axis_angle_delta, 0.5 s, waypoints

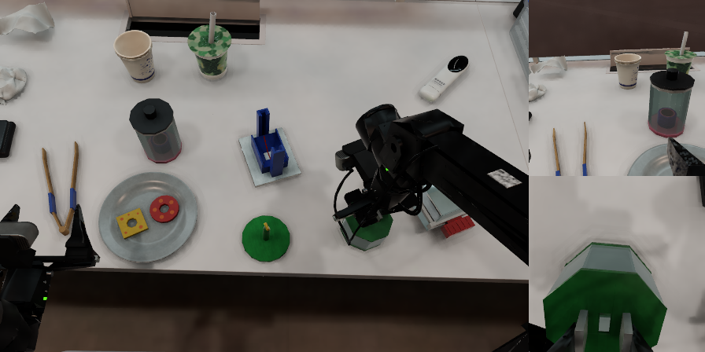R 287 -200 74, 1 1 -100, 41 -91 0, 32. L 245 307 163, 100 2 -4, 2 -100 -1, 88. Camera 8 -6 737, 47 -1 -88, 1 -100 2

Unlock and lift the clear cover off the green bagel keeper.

right position: 0.0 0.0 -0.3; rotation: -0.41 0.91 -0.01 0.3; gripper: 7.1
left position: 0.0 0.0 0.0
